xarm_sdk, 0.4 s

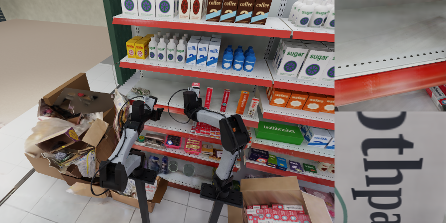R 408 -6 294, 98 -4 -20, -3 -100 6, 41. L 259 192 293, 96 -25 -16, -25 -97 0, 64. Camera -564 -102 914, 77 22 -60, 27 -96 0
right.set_servo_cartesian([408.0, -6.1, 294.3, 164.2, -77.8, 13.9])
right.set_gripper_position(355)
left.set_servo_cartesian([259.2, 192.5, 293.4, -179.4, -81.1, -15.3])
left.set_gripper_position(553)

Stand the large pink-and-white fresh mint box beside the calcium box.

right.set_servo_cartesian([455.2, -1.3, 295.7, 173.5, -79.8, 6.9])
right.set_gripper_position(292)
left.set_servo_cartesian([259.2, 192.5, 293.4, -179.4, -81.1, -15.2])
left.set_gripper_position(551)
